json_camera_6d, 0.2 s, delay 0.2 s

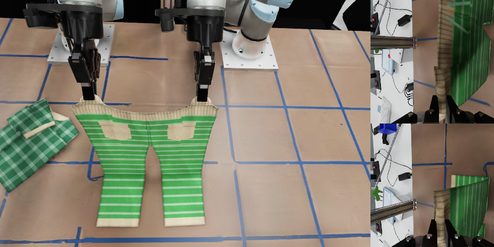R -204 -62 530, -3 95 32, -7 -32 95, 12. L 36 -60 545, -3 95 32, -7 -32 94, 12. Camera 810, 7 -50 -86
{"right": {"position": [-0.204, -0.062, 0.530], "rotation": [-0.997, -0.003, -0.072, -0.067, -0.319, 0.945], "gripper": 0.012}, "left": {"position": [0.036, -0.060, 0.545], "rotation": [-0.997, -0.002, -0.075, -0.070, -0.320, 0.945], "gripper": 0.012}}

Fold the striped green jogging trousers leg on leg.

{"right": {"position": [-0.206, -0.075, 0.560], "rotation": [-0.998, -0.003, -0.070, -0.064, -0.367, 0.928], "gripper": 0.000}, "left": {"position": [0.033, -0.074, 0.576], "rotation": [-0.997, -0.006, -0.071, -0.064, -0.367, 0.928], "gripper": 0.000}}
